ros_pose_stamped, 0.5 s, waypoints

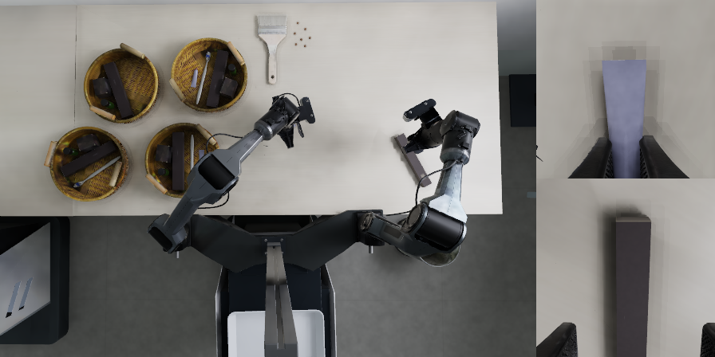R 252 -431 136, 2 -2 -100, 45 -89 3, 56. L 324 -39 18, 0 0 -100, -97 -26 0, 13. Camera 110 2 1146, 4 1 -100, -3 -100 -1
right_pose: {position: {x: 0.2524, y: -0.4311, z: 0.1363}, orientation: {x: 0.973, y: 0.231, z: 0.008, w: 0.011}}
right_gripper: {position: 0.0562}
left_pose: {position: {x: 0.3237, y: -0.0393, z: 0.0181}, orientation: {x: -0.792, y: 0.610, z: 0.000, w: 0.003}}
left_gripper: {position: 0.0128}

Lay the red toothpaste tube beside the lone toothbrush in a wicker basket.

right_pose: {position: {x: 0.2523, y: -0.4309, z: 0.1360}, orientation: {x: 0.973, y: 0.231, z: 0.008, w: 0.011}}
right_gripper: {position: 0.0565}
left_pose: {position: {x: 0.3205, y: 0.0035, z: 0.0908}, orientation: {x: -0.769, y: 0.638, z: -0.031, w: 0.001}}
left_gripper: {position: 0.0098}
